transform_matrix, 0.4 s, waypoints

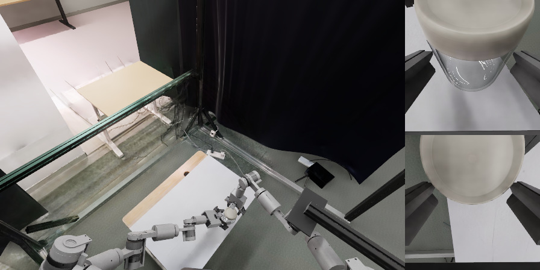R 522 -166 101, 1 0 -100, 60 80 1, 69. L 484 -124 62, 38 -66 -65, -87 -50 0, 74. Camera -77 36 1459, 67 3 -74, 8 -100 3
right matrix: -0.798 0.602 0.010 0.522 0.602 0.798 0.004 -0.166 -0.006 0.009 -1.000 0.101; gripper: 0.069
left matrix: 0.321 -0.868 0.378 0.484 -0.562 -0.496 -0.662 -0.124 0.763 0.000 -0.647 0.062; gripper: 0.074

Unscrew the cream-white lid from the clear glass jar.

right matrix: -0.988 0.153 0.010 0.527 0.153 0.988 0.010 -0.153 -0.008 0.011 -1.000 0.102; gripper: 0.031
left matrix: 0.317 -0.869 0.380 0.486 -0.563 -0.495 -0.662 -0.123 0.763 -0.004 -0.646 0.062; gripper: 0.067
